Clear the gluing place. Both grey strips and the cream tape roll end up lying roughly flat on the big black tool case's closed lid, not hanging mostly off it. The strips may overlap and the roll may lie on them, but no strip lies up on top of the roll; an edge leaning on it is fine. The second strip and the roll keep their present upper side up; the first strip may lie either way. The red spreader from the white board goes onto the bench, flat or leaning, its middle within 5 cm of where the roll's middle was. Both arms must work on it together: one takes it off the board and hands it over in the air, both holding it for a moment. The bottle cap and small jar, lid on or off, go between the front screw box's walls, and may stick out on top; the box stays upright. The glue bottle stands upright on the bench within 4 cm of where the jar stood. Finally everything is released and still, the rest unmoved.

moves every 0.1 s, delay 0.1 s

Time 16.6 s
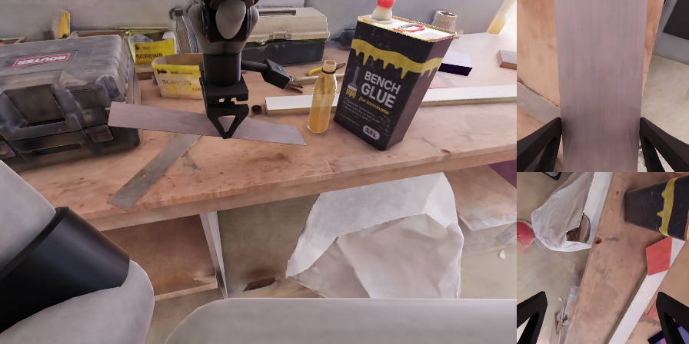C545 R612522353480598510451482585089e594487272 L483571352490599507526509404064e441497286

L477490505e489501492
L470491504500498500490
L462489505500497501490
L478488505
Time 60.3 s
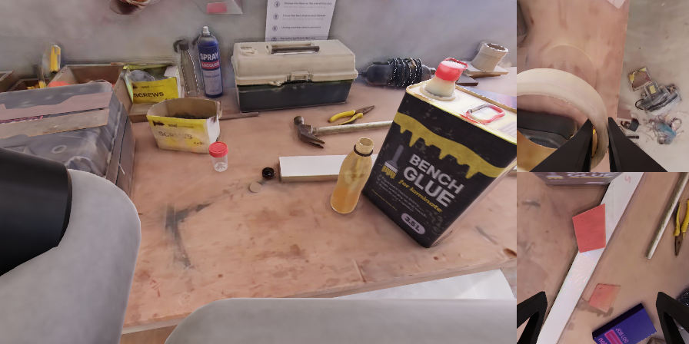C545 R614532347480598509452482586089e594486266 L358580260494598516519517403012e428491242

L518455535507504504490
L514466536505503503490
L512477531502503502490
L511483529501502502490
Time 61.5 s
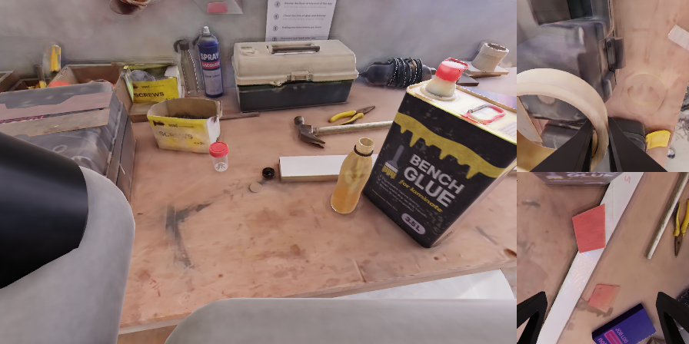C545 R615530355480598509451482586089e596484274 L375557301492596525510526404012e443476250

L506498519e496500497
L507501518497501500490e494501495
L511498528497501500490
L516497537496503499490
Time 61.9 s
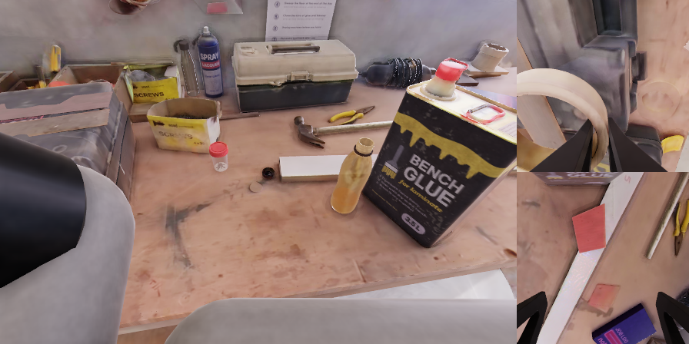C545 R615530355480598509451482586089e596484274 L378555311493597522509523403012e443476251

L508501520497501499490
L507504518496500499490e491505503
L510503525494500499490e489506506
L517501534495503498490
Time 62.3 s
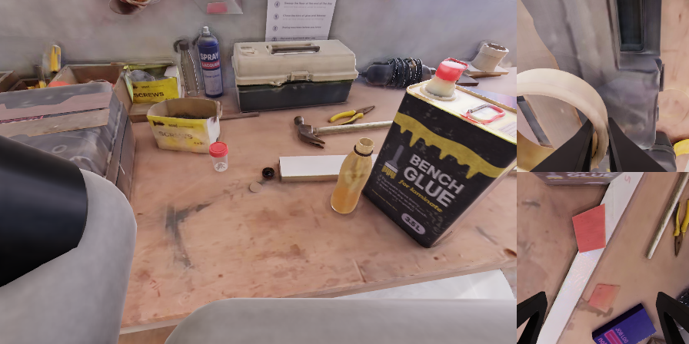C545 R615530355480598509451482586089e596484274 L383555321494598517507517402012e441477254

L509502520496501499490
L504506514495500499490
L504506514494501499490
L507506515495501499490
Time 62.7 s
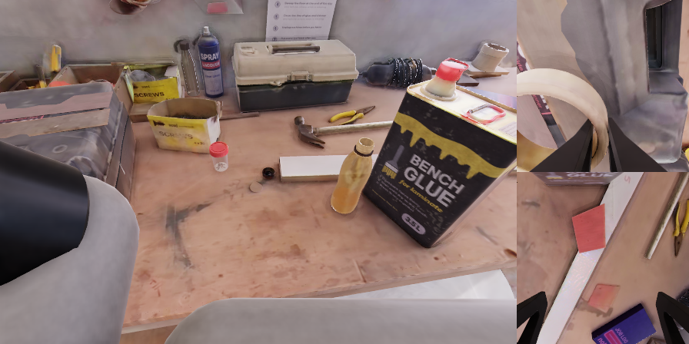C545 R615530355480598509452482586089e596484274 L388555330497599510505511401012e438480258

L504506511495500499490
L501504508497500500490
L500505505498500500490
L499507502497500500490
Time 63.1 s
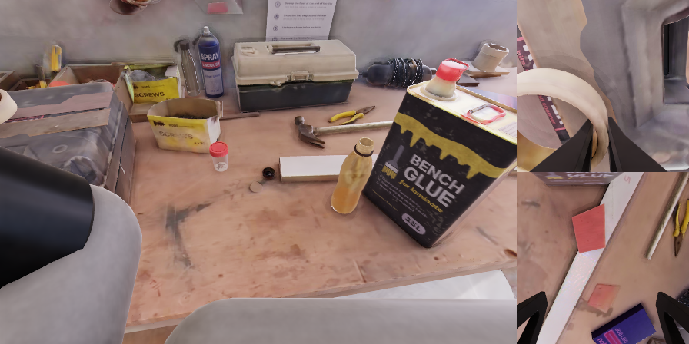C545 R616530355480598509452482586089e596484274 L390557334498600505504505400012e437482261

L500508503
L499508502498500500490
L500508503498501499490
L500507503498501499490
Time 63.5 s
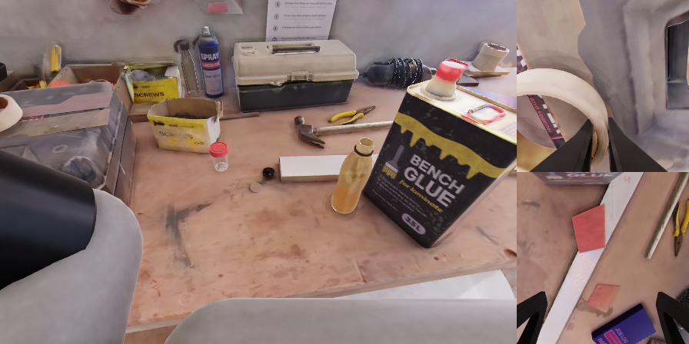C545 R616530355480598509452482586089e596484274 L390560335499600502503502400012e436483263

L499505502498500500519
L499502501499500500519
L499499502500500500516
hold
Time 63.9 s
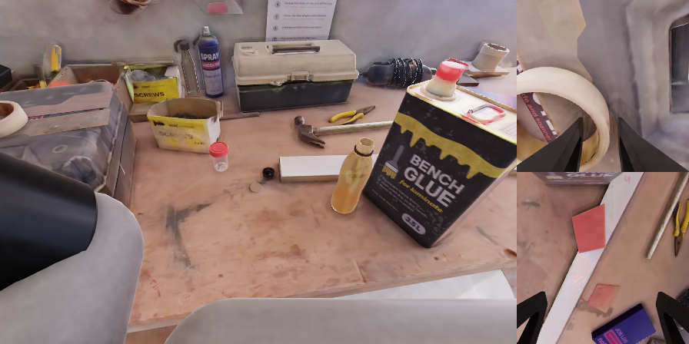C545 R616530355480598509452482586089e596484274 L390561335499600500503500400029e435484264

hold
hold
hold
hold
hold
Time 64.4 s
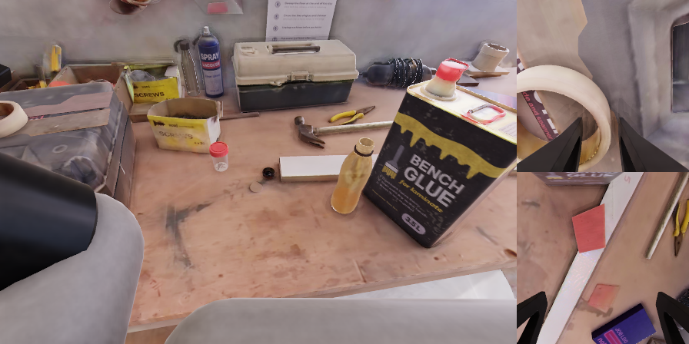C545 R616530355480598509452482586089e596484274 L390561336499600500503500400030e435484264

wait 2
L502490500
L504480500501501501500
L517478503502502501500
L530480506503503500500
L528487505502503500500
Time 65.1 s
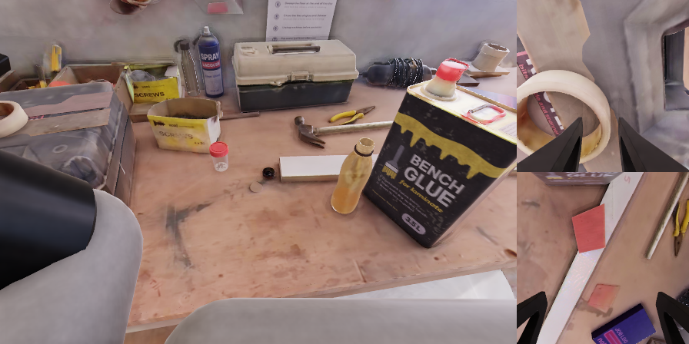C545 R615530355480598509452482586089e596484274 L394557336500600501501501400030e437482263

L527490505503502500525
L532491507503501499525e506491487
L538490509503502499514e504492485
L525491506503502499500
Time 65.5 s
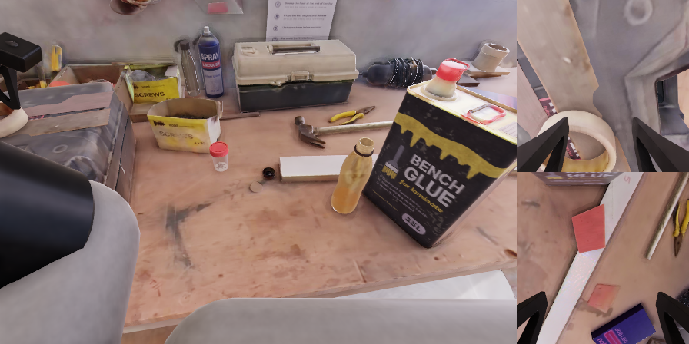C545 R616530355480598509452482586089e596484274 L407554338501600503499503400053e441478260

L526496504502501498500
L532498506502501497500
L539497507502502497500
L524495505503501498500e499498492
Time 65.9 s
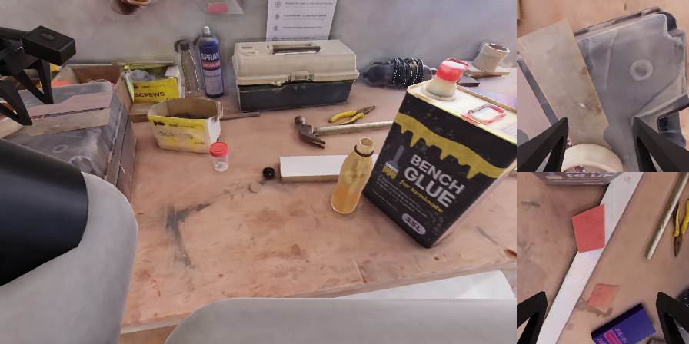C545 R616530355480598509452482586089e596484274 L419554340505600504497504400054e442477257

L523498506503501498500e495500492
L531503507503502496500
L538507507502503496500
L524503506502501497500
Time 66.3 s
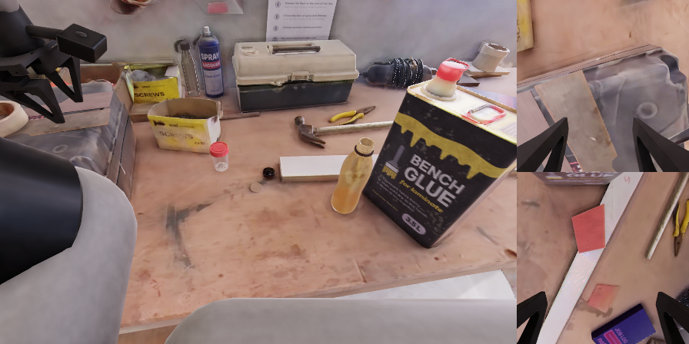C545 R616530355480598509452482586089e596484274 L430555342509599506495506400054e441476255

L522507506502501497500
L528513507502501497500
L535518507501502496500
L522513504500501497500
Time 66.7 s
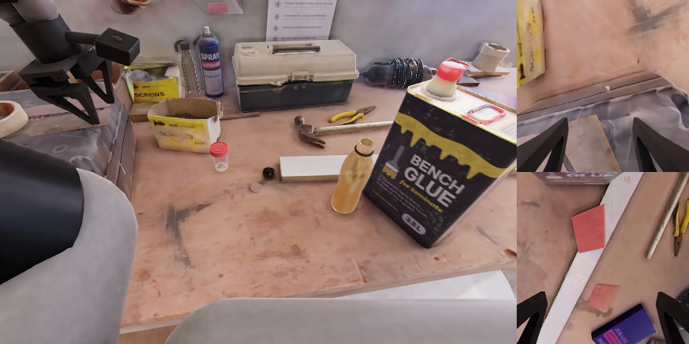C545 R616530355481598509452482586089e596484274 L441558345513599508493509401054e441477257

L521513504501500498500
L527516506501500498500
L533520506500502497500e495507514
L519516504
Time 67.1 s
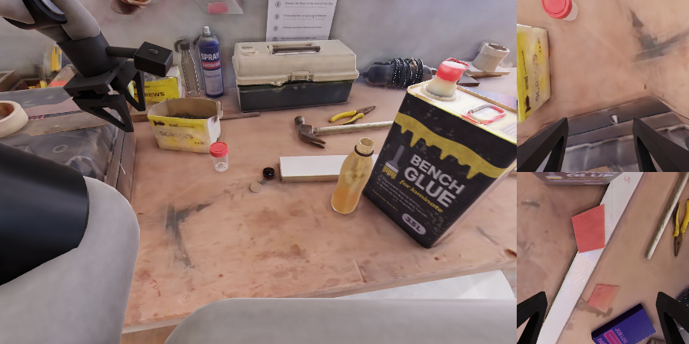C545 R616530355480598509452482586089e596484274 L452563348517598509492510401054e441478261

L521516503
L526516506
L532520505500501499500
L518516502
